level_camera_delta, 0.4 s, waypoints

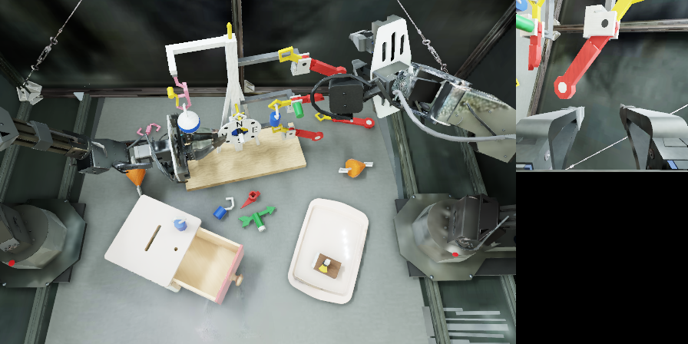R 176 458 441, -34 46 82, -22 -89 41, 40. L -73 665 388, 97 2 23, 23 0 -97, 3. Camera 821, 1 91 42, 100 -1 0

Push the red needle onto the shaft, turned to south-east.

R447597424446495502501 L499502499500500501512
